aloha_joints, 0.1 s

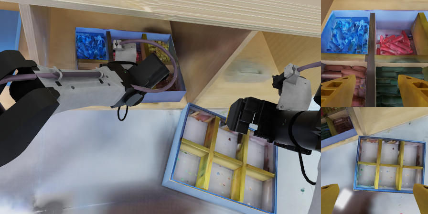R joints -12 77 99 -83 -5 -12, 277 -275 298, 49 -1 -87, 1 -100 2, 94. L joints -37 116 80 -20 -42 -46, 451 33 85, 74 29 -61, 38 -93 1, 54. Camera 2 1 691, 52 -16 -84, 18 -94 29
[-0.641, 2.017, 1.393, -0.354, -0.733, -0.804, 0.58, -0.215, 1.342, 1.720, -1.452, -0.087, -0.209, 1.00]

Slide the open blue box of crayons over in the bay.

[-0.614, 2.040, 1.364, -0.319, -0.705, -0.770, 0.57, -0.215, 1.342, 1.720, -1.452, -0.087, -0.209, 1.00]
